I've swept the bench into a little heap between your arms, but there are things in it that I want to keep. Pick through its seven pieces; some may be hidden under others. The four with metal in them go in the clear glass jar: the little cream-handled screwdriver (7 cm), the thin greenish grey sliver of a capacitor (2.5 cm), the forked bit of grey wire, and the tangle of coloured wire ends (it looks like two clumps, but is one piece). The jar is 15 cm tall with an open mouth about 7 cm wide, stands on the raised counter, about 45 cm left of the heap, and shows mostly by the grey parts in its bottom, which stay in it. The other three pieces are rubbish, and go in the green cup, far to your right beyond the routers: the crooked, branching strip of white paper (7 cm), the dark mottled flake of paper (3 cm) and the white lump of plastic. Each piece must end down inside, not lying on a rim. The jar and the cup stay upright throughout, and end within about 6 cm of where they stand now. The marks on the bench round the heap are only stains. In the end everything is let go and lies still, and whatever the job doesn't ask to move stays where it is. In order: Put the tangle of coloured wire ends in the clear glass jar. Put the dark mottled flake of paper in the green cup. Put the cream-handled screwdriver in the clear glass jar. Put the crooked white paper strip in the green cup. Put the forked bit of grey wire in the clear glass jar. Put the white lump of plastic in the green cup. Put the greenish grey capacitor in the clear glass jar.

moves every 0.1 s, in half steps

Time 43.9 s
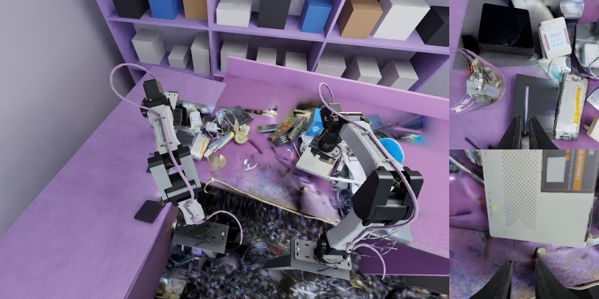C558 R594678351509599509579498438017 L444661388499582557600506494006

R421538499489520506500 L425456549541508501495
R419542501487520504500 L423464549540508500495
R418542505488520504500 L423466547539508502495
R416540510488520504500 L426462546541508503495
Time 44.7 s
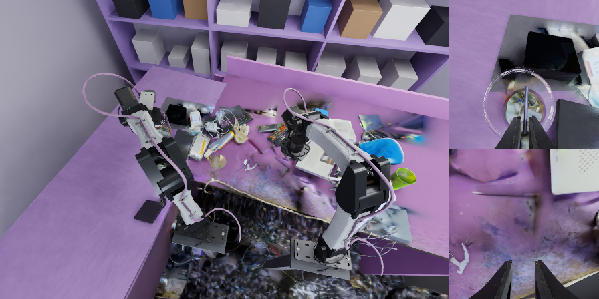C558 R567684353505600504571500429017 L424662395499570571600504497006

R419548511490520504500 L496458523521508505495
R417550512492520503500 L497460521517508505495
R419550511492520503500 L497462519517506505495
R419552511492518503500 L495464517515506506495
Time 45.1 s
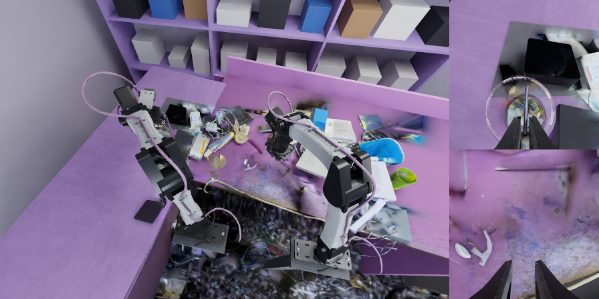C558 R553688355502600504566501425017 L424660396500568574600505495006

R421554511492518503500 L496470513513504504495
R428554508492518501500 L495476509511502502495
R446550505490516502500 L499486504506502501495
R460550502492514499500 L500492500
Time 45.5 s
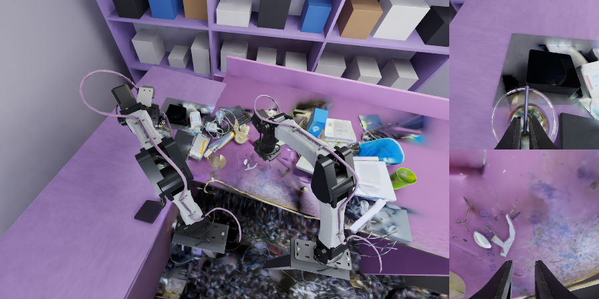C558 R542692357500600503561503421017 L424657398500564577600507494006

R470552503492512499500 L500496498
R474552500491508497500
R474552500491506497500
R478548500491504497500
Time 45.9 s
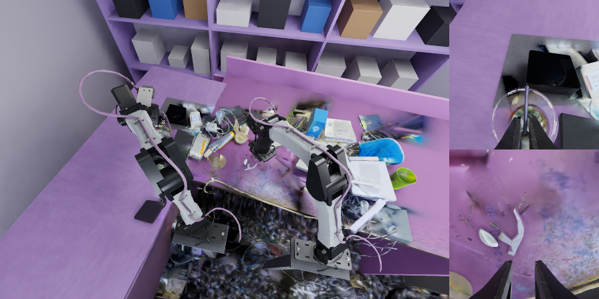C558 R538694357499600503559503419016 L424657398501564577600507494006

R488542500493504497500
R494544499493502497500
R498546498493502495500
R499552496491502495500
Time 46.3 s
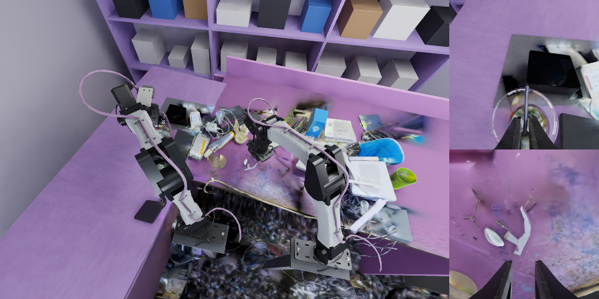C558 R536696358498600504558504418016 L424657398501564577600507494006

R501558492491502495500
R502556489489500494500
R504552487489500494500
R504548487489500494500
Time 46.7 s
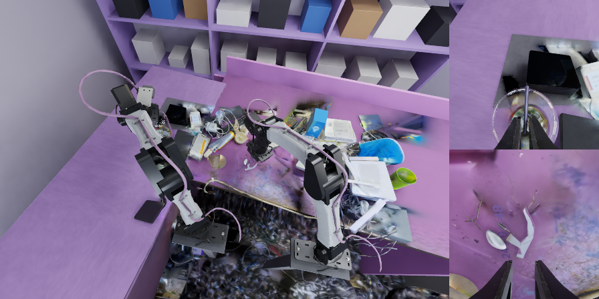C558 R535697359498600505557505418016 L424657398501564577600507494006

R504546487489500494500
R506546485489500494500
R506546485487500494500
R506542485489500494500
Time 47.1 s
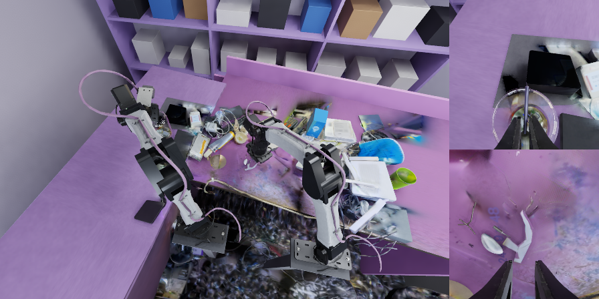C558 R536701358499600502557502418016 L424657398501564577600507494006

R504526489493500495500
R503508493
hold
R500496502
